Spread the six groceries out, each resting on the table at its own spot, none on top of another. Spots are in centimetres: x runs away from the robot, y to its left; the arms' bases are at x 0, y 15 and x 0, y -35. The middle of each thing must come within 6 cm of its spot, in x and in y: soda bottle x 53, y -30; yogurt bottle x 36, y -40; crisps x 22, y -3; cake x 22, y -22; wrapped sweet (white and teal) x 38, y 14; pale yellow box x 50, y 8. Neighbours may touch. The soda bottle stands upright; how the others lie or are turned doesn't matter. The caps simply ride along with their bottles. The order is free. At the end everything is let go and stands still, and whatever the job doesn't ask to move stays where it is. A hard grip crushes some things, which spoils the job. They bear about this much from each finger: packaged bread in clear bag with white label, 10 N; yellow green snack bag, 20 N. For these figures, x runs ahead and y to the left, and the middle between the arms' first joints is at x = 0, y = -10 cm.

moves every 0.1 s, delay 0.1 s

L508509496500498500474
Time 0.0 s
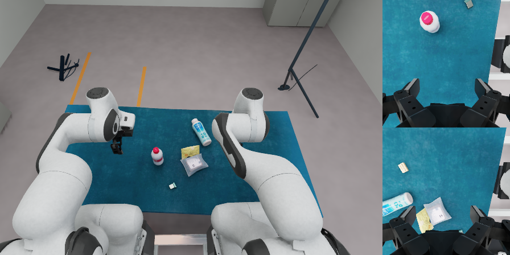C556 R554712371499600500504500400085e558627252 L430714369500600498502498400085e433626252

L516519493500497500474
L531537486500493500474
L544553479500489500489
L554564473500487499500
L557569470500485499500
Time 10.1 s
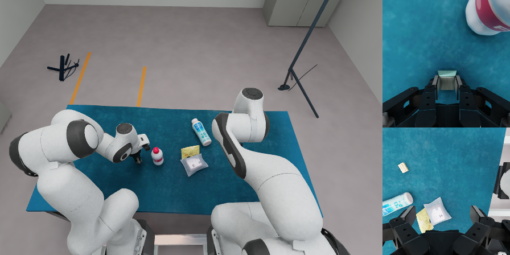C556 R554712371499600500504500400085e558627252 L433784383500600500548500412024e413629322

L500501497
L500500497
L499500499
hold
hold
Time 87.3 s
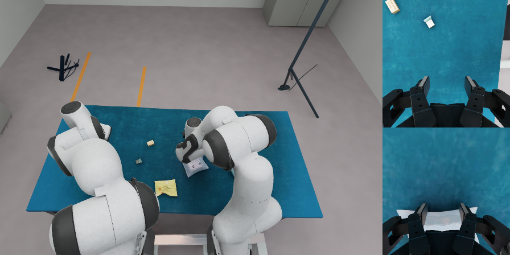C556 R513785387502600496597499522050e541631328 L401731368500600499496499400055e460625274

R509493455
R509493454
R509493454
R509493455
R509493456
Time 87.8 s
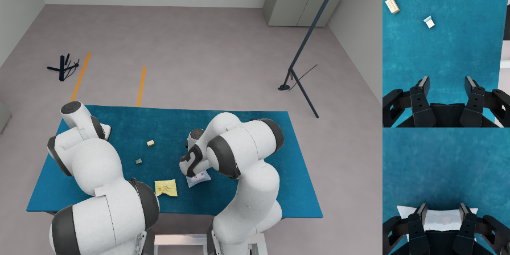C556 R517785369502600496597499523050e543626320 L401731368500600499496499400055e460625274

R509493456
R508493460
R507493464
R505493476
R502493488
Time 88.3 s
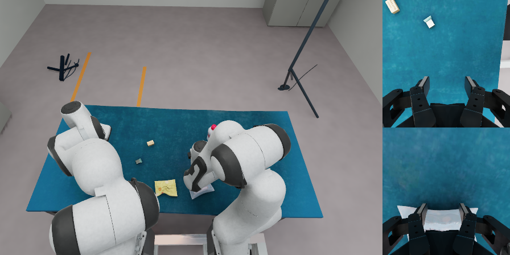C556 R520785355502600496597499523050e545624314 L401731368500600499496499400055e460625274

R500494496
R499495501
R498496501
R498496501
R499496500
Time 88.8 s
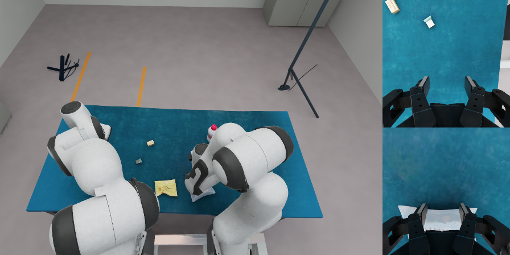C556 R520784355501600498597499523050e545623312 L401731368500600499496499400055e460625274

R499497500
R500498500
hold
hold
hold
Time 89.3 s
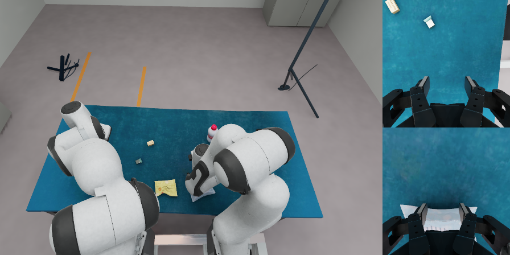C556 R520783355501600499597500523050e546623311 L401731368500600499496499400055e460625274

hold
hold
R498490506
R497480512
R496470518
R497462522
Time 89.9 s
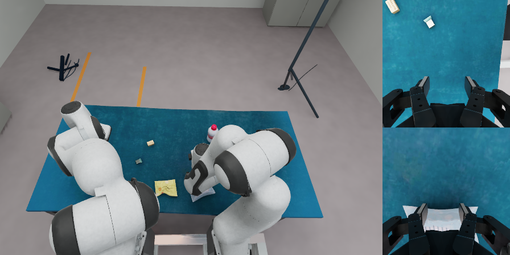C556 R519779357500600499598500520050e548621306 L401731368500600499496499400055e460625274

R502461521
R506463517499497499500
R516456514499497499500
R524448514
R533436516
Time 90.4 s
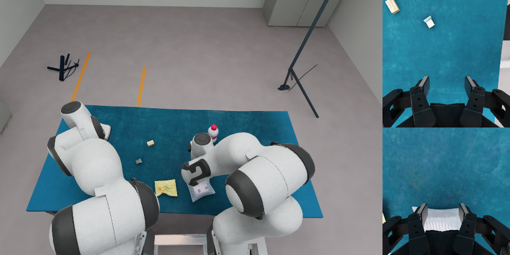C556 R520767362501600499598499521050e554620291 L401731368500600499496499400055e460625274

R538426518
R541421518501498501500
R542420517501497501500
R540428514501497500500
R538436513501497499500
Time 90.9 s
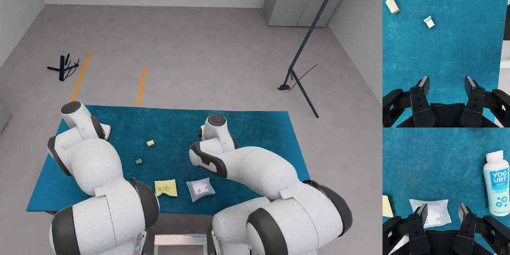C556 R532740368498600500598502520050e563621269 L401731368500600499496499400055e460625274

R533452511500497498500
R528464509499497497500
R522479506499497496500
R517489504498497496500
R514495503498496496500
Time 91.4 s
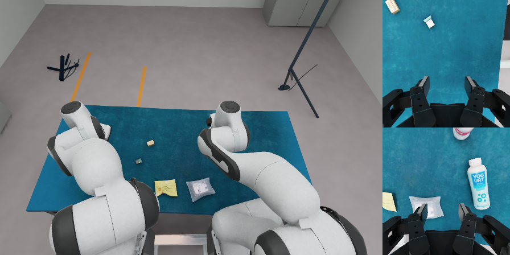C556 R537727371497600502598503520050e566625259 L401731368500600499496499400055e460625274

R513497502498496497500
R513497503498497497500
R513497503498497497500
R511497503498498497500
R507498503
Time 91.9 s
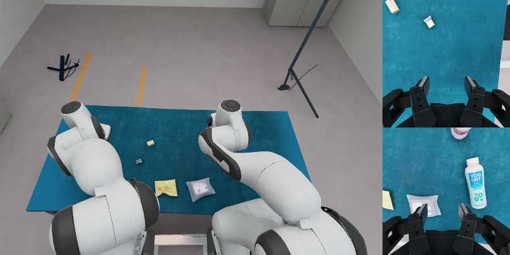C556 R540726370499600501598501522050e566625259 L401731368500600499496499400055e460625274

R503500503
R501502502
R500503502
R499503501
R499503501
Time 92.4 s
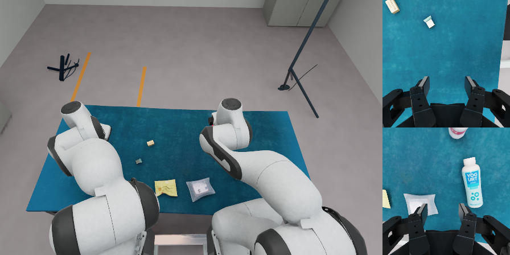C556 R541726371500600500597500523050e566624260 L401731368500600499496499400055e460625274

R499502501
R499500501
hold
hold
hold
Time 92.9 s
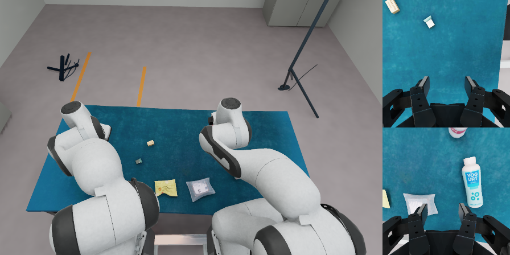C556 R541726371500600499597500523050e565624261 L401731368500600499496499400055e460625274

hold
hold
hold
hold
hold
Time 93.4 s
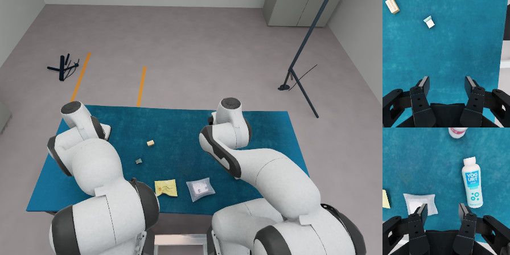C556 R541726371500600499597500523050e565624261 L401731368500600499496499400055e460625274

hold
hold
hold
hold
hold
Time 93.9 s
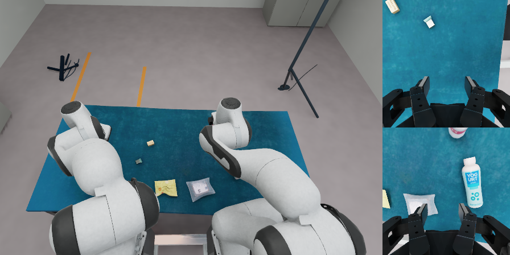C556 R541726371500600499597500523050e565624261 L401731368500600499496499400055e460625274

hold
hold
